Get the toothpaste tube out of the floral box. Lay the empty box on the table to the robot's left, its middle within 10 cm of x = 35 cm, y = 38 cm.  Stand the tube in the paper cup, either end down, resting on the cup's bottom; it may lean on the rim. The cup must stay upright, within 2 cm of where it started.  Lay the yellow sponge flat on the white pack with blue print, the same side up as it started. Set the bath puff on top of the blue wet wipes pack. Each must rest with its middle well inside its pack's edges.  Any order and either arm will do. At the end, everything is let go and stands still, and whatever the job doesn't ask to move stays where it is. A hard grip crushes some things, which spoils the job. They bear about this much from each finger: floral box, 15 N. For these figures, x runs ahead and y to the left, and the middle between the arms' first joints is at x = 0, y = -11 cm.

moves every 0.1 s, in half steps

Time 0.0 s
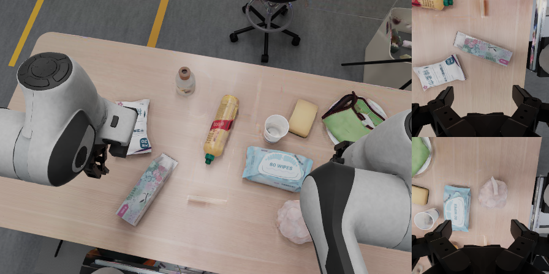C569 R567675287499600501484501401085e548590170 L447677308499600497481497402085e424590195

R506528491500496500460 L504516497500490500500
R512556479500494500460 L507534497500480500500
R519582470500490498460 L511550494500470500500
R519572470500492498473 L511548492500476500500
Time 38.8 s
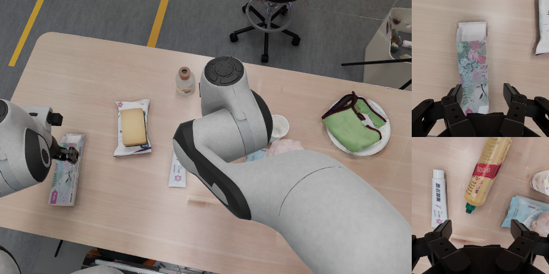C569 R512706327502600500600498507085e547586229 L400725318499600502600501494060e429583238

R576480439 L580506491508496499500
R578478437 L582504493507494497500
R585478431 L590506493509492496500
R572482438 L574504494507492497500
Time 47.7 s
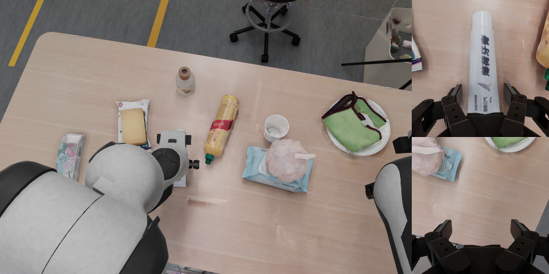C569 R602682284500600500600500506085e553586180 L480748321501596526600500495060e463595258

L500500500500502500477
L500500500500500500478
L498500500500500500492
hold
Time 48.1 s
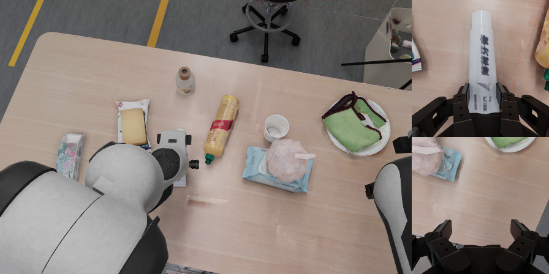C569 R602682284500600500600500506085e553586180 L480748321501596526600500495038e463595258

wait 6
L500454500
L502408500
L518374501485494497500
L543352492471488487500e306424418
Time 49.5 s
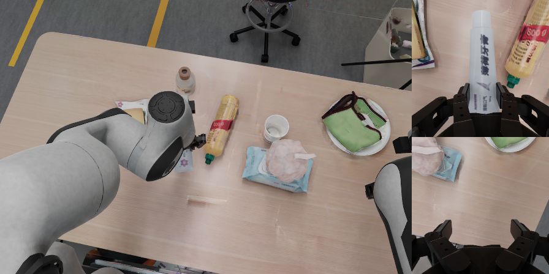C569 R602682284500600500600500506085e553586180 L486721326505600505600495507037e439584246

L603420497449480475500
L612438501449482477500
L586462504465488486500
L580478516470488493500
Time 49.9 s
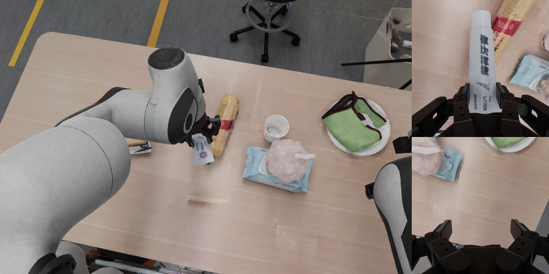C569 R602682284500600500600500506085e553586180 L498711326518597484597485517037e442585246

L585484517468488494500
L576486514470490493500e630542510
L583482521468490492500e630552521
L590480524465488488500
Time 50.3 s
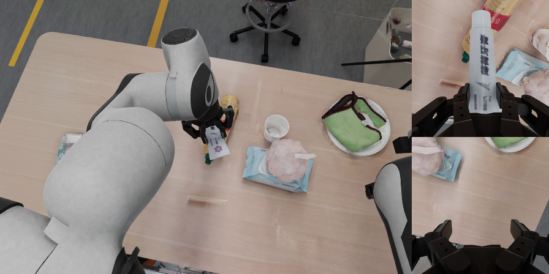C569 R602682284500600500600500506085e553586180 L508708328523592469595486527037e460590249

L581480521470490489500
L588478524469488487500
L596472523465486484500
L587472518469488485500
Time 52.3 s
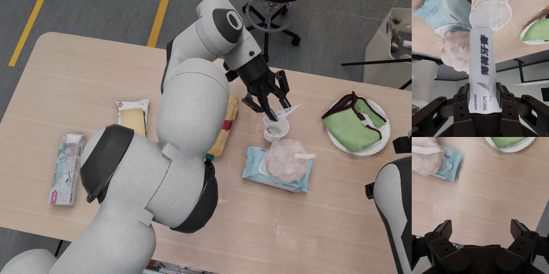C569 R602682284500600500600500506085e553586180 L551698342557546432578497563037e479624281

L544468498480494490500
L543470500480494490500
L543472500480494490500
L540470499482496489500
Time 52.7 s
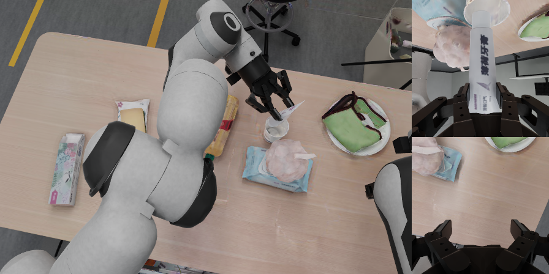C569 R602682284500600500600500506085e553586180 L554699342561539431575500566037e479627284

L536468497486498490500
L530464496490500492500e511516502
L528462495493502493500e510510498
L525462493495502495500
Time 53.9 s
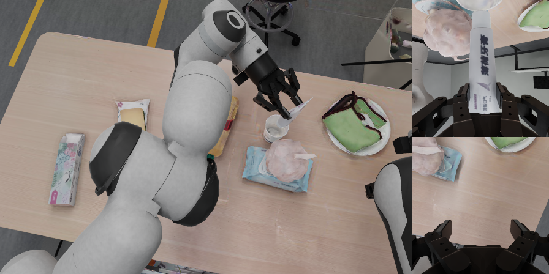C569 R602682284500600500600500506085e553586180 L559695342562533429575501566037e480630284

hold
hold
L498496500
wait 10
L494524503502500498500
L489552506503500495500
L489580506
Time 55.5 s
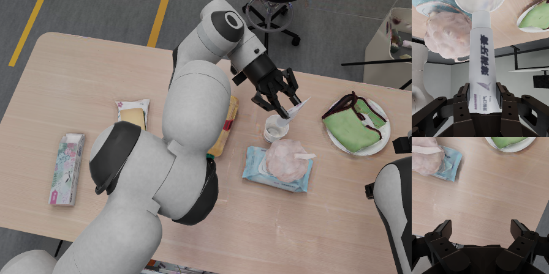C569 R602682284500600500600500506085e553586180 L558697342563533429575500566037e480631285

L491606504
L496598503
L502598502
L505594503
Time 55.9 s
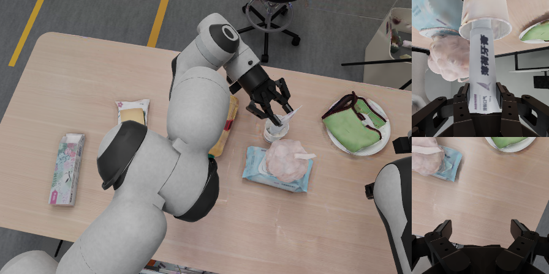C569 R602682284500600500600500506085e553586180 L556710342563532429575500566037e481637287

L507580505e516554509
L507568507e516552507
L506550509
L503534506505502503500
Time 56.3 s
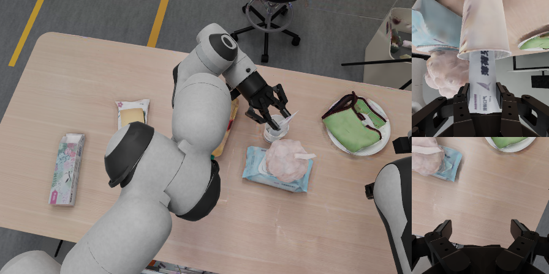C569 R602682284500600500600500506085e553586180 L556717342564530430574499567037e482642288

L503522504505504503500
L502516502505504503500
L500514502505502503529
L500516500503502504529
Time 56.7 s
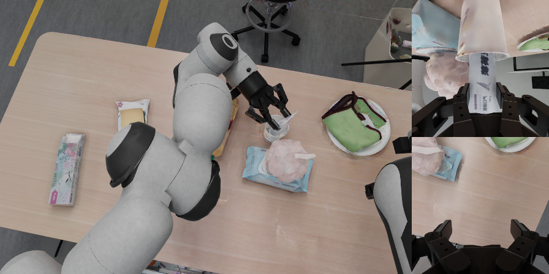C569 R602682284500600500600500506085e553586180 L557718343564531430574499567044e482643288

L500516498502502502528
L502514498502502502517
L500512498502502502505
L500508500
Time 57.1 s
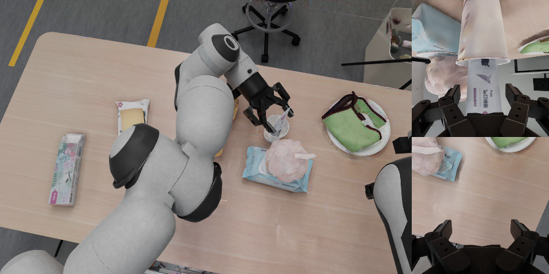C569 R602682284500600500600500506085e553586180 L557720342563533429575499566066e483644288

hold
hold
hold
hold
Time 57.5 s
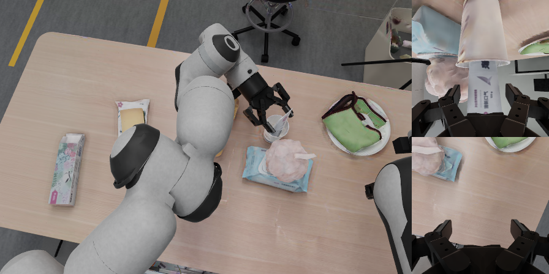C569 R602682284500600500600500506085e553586180 L557720343563533429575499566066e483644288

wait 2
L480466522
L458432547
L443400564
L436376573
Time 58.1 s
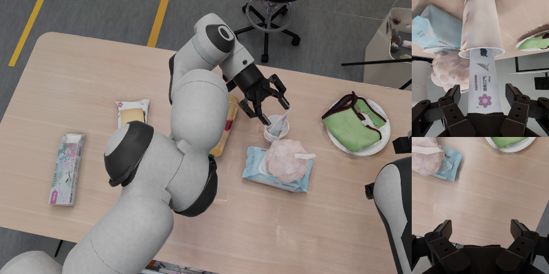C569 R602682284500600500600500506085e553586180 L552713348562533429576497565066e480643290

L446358561
L460350546
L478390522
L491434508e493478495
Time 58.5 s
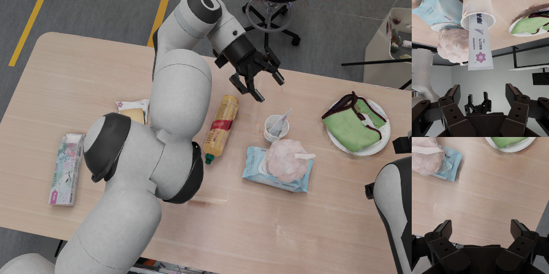C569 R602682284500600500600500506085e553586180 L545694356563533430575496566066e474639293

L498472498497498505500e503488493
L501494496495498505500
L503500495494498503500
L502502498494496503500
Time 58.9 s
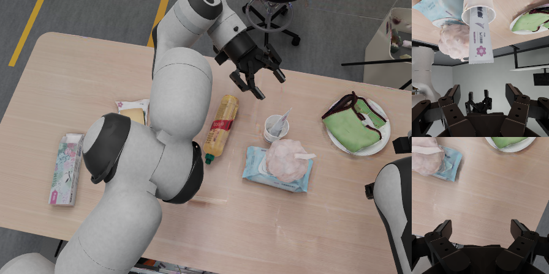C569 R602682284500600500600500506085e553586180 L546692355562533429576497565066e474638293

L500502498496496503500
hold
hold
L500496500
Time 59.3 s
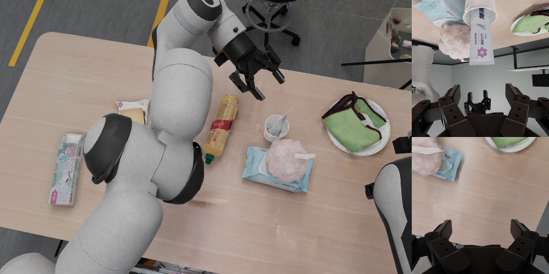C569 R602682284500600500600500506085e553586180 L545692355563533429575499566066e474638293

L500494500
L500494500
L500494500
L502494500
L502494500
L502494500
L500496500
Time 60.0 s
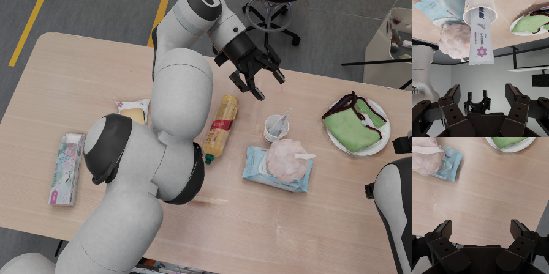C569 R602682284500600500600500506085e553586180 L545692355563533430575499566066e474638293

hold
hold
hold
hold
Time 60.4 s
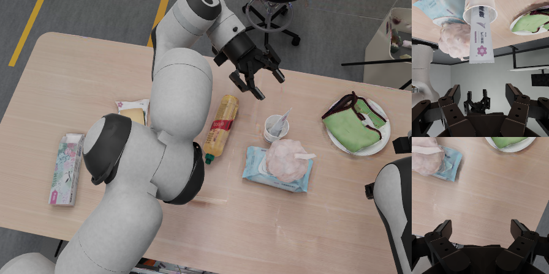C569 R602682284500600500600500506085e553586180 L545692355563533430575499567066e474638292

hold
hold
hold
hold
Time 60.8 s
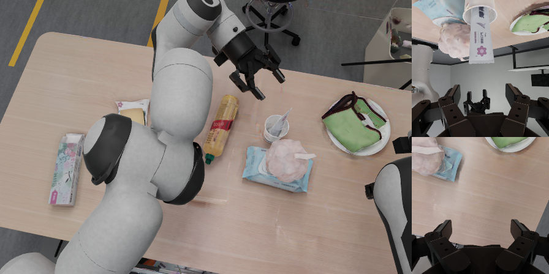C569 R602682284500600500600500506085e553586180 L545692355563533430575499567066e474638292

hold
hold
hold
hold
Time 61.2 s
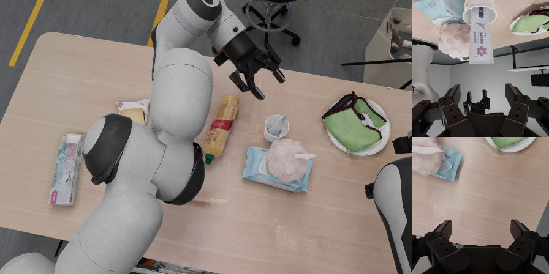C569 R602682284500600500600500506085e553586180 L545692355563533430574499567066e475638292

hold
hold
hold
hold
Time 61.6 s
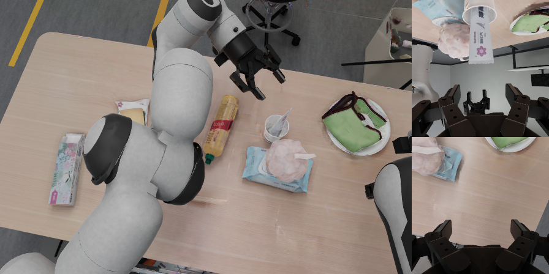C569 R602682284500600500600500506085e553586180 L546692355563533430574499567066e475638292

done
